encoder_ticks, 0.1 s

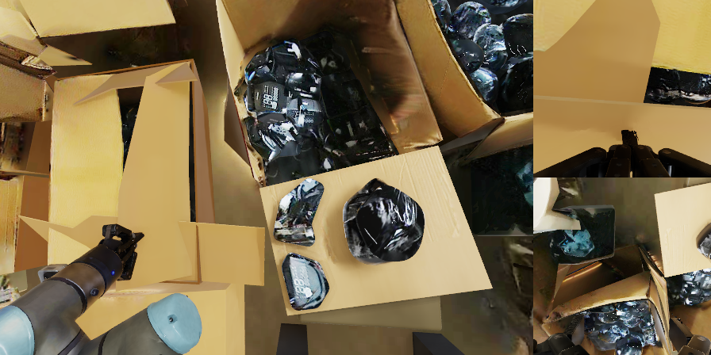R joints 44 -126 111 -96 -70 -40, 378 -285 610, 48 1 -88, 2 100 2, 87. L joints 121 -81 129 -158 -96 115, 385 571 274, 34 8 -94, 93 8 35, 1. Camera 454 196 847, 12 12 -99, 1 -99 -12
2550,610,3316,953,1255,1591,87,3420,1131,3516,249,954,3355,1

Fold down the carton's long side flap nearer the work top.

2550,610,3316,953,1255,1591,87,3358,1196,3441,290,1037,3328,0
